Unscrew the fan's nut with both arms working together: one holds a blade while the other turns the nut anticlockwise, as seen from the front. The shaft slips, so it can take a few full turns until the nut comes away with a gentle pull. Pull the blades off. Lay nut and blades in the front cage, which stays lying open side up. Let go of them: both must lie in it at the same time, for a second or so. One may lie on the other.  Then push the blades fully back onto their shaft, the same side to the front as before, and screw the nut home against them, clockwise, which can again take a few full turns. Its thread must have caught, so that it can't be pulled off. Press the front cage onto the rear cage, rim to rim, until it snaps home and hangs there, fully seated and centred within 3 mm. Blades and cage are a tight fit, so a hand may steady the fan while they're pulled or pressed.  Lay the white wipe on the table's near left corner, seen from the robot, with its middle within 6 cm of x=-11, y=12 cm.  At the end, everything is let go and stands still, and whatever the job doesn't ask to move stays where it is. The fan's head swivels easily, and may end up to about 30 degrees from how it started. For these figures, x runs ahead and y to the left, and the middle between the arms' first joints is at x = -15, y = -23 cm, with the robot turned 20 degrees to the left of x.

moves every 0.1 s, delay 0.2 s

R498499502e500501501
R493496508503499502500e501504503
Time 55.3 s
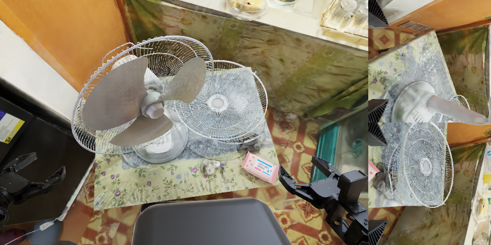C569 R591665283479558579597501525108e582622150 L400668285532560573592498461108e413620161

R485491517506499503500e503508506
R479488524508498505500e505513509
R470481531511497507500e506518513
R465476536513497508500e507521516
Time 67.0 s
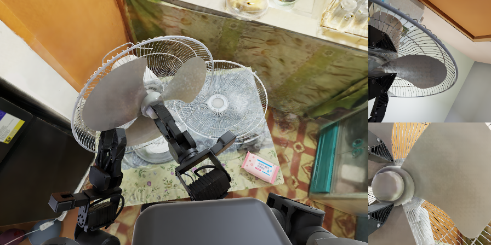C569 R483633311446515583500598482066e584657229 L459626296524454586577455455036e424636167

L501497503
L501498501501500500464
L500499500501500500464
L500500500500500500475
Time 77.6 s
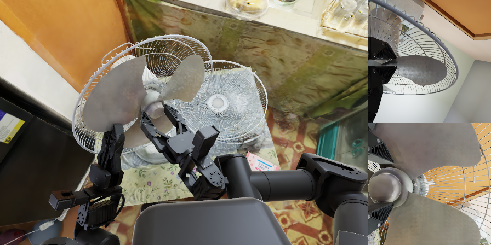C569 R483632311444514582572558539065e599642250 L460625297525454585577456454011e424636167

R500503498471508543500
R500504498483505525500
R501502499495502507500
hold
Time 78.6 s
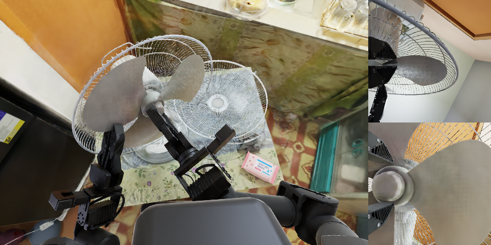C569 R483633311445515582514599491065e588654234 L460625297525454585577456454011e424636167

R500501498495502506468
R500500500500500500476
R500500500500500500488
R500500500500500500488
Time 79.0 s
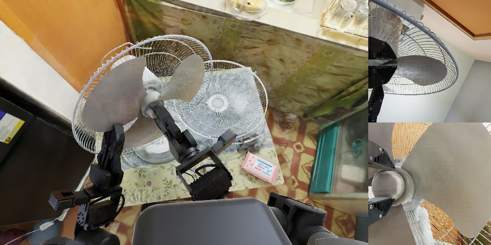C569 R483633311445516582501598482046e585657230 L460625297525454585577456454011e424636167

R500500500500500500488
R500500500513496480490
R500500500526493460490
R500500501530491453490
R500500501530490453490
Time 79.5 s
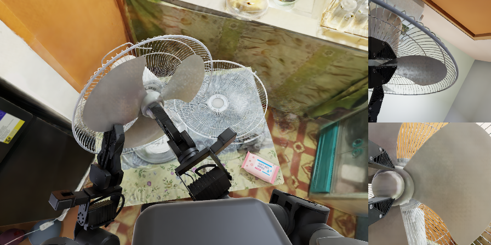C569 R483633311446516582536593506046e591652237 L460625297525454585577456454011e424636167

R500499501531490453490
R500499500531491453490
R500499500530491453490
R500499500530490452490
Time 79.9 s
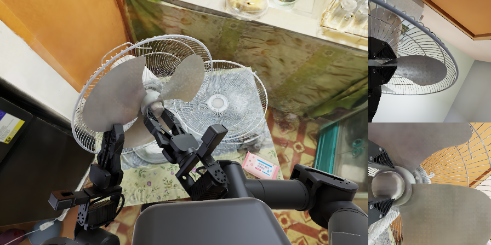C569 R483633311445515582577548542046e599641251 L460625297525454585577456454011e424636167

R500499500531490452490
R499499500531490453490
R499499500531491453490
R499499500531491453490
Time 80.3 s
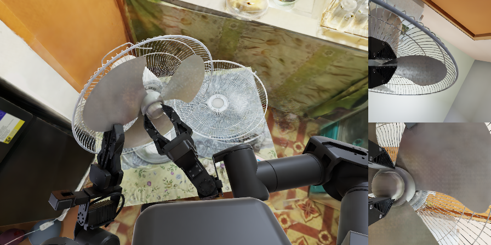C569 R483633311445515582572458556046e599623269 L460625297525454585577456454011e424636167

R499499500530490453490
R499499500530490452490
R499499498518494472490
R500499497506498492490
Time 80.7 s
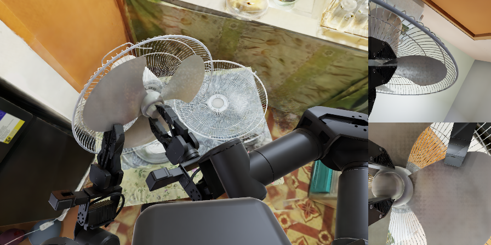C569 R484633311445516582525409534046e591611280 L460625297525454585577456453011e424636167

R501499497
R500499497
R500499497
R500499497
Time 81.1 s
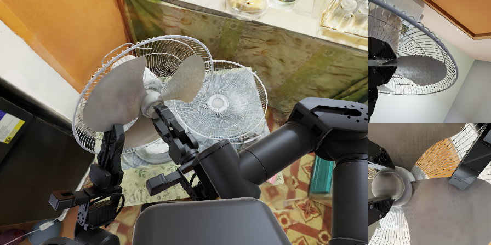C569 R484633311445515582518406530046e586607283 L460625297525454585577456453011e424636167

R500499497
R500499497
R500499497
R500499497
R500499498
R498500499
R497500501
R498500501500499500520
R499500500500500500520
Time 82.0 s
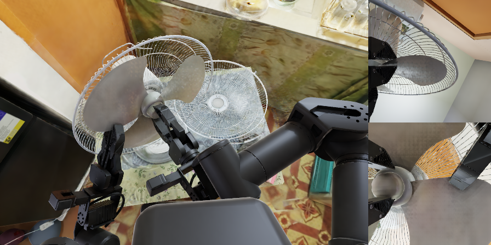C569 R484633311445515582518406530046e586607283 L460625297525454585577456453011e424636167

R500500500500500500516
R499501500500500500507
hold
hold
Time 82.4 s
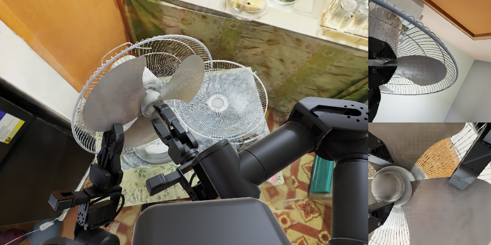C569 R483633311444515582519406530065e587608283 L460625297525454585577456454011e424636167

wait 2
R500500500487504520500
R500500500474507540500
R506503502469509545500
R507504502469510545500
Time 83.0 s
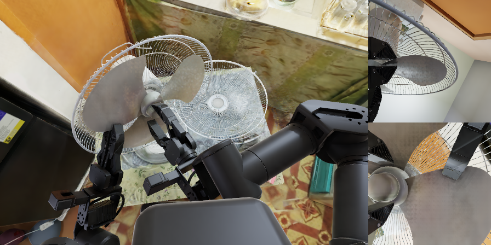C569 R482632311443514581551429549065e593615277 L460625297525454585577456454011e424636167

R506504502469510546500
R506506502468510546500
R506507502468510545500
R505506502469510545500
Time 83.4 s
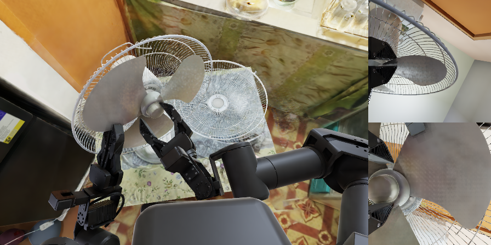C569 R482632310443514581581493558065e601629264 L460625297525454585577456454011e424636167

R504506501469510546500
R501505500469509546500
R501505499469509546500
R501504500469509547500
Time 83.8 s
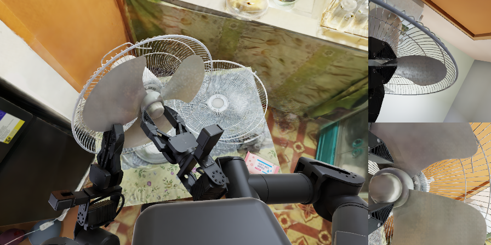C569 R482632311444515582566568533065e598644247 L460625297525454585577456454011e424636167

R501503499469509547500
R502502500469510546500
R502500500482506527468
R502500500495502507468
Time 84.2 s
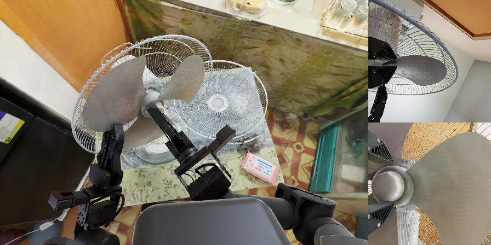C569 R482633311444515582507599486065e588655234 L460625297525454585577456454011e424636167

R503499501500501501476
R502500501500501500489
R502500501500500500489
R502500501500500500489
